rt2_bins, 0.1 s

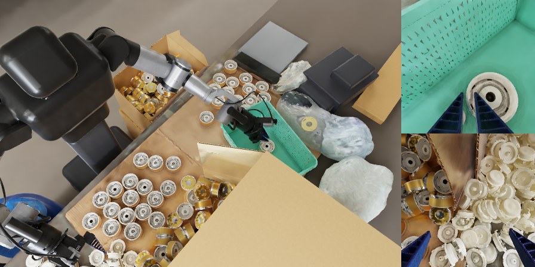R 434 -330 213, 77 19 -61, 25 -97 1, 103. L 566 527 47, 65 37 -67, 50 -87 0, 17. Camera 732 -133 1288, -30 34 -89, 75 66 0

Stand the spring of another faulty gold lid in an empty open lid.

0 128 128 128 128 128 128 0 128 128 128 128 128 128 211
